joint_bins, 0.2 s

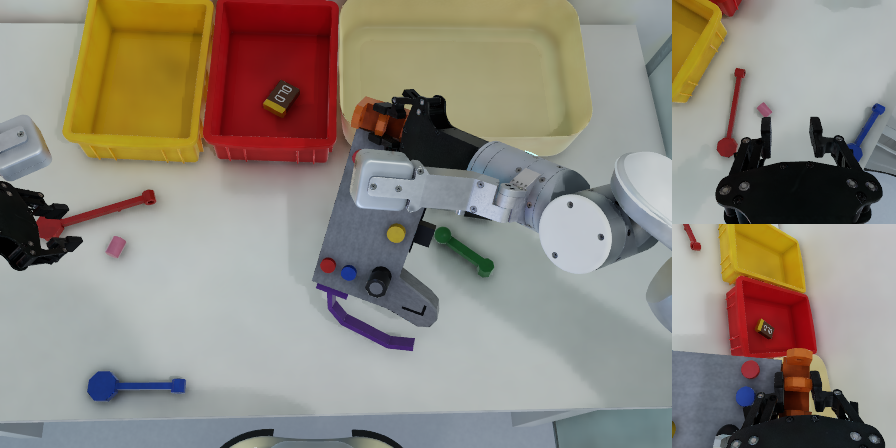R joints 81 58 -77 -114 25 29 26, 505 -63 267, 62 59 -52, 69 -9 72, 24. L joints -123 81 119 -107 -53 41 -53, 408 279 202, 29 -49 -82, -86 -51 0, 34. Camera 162 5 857, 37 -3 -93, 2 -100 3

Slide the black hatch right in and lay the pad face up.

113 118 136 134 159 158 105 0 128 128 128 128 128 128 128 131
